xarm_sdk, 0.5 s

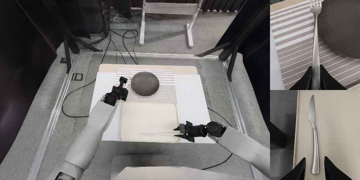R 290 -179 77, 5 70 -71, 100 -8 0, 29. L 570 127 80, 65 -27 -71, -40 -91 -2, 13. Base. Head 0 64. Camera 161 59 875, 46 -1 -89, -1 -100 0
right.set_servo_cartesian([290.3, -178.9, 77.0, -179.6, -44.8, 85.2])
right.set_gripper_position(270)
left.set_servo_cartesian([570.1, 127.0, 79.7, -178.0, -44.3, -25.2])
left.set_gripper_position(120)
base.move(0.0, 0.0, 0.0)
head.move(0.0, 64.0)

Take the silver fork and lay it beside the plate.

right.set_servo_cartesian([297.5, -183.4, 81.3, -180.7, -44.7, 85.5])
right.set_gripper_position(287)
left.set_servo_cartesian([589.3, 124.6, 53.4, -178.9, -43.3, -3.7])
left.set_gripper_position(0)
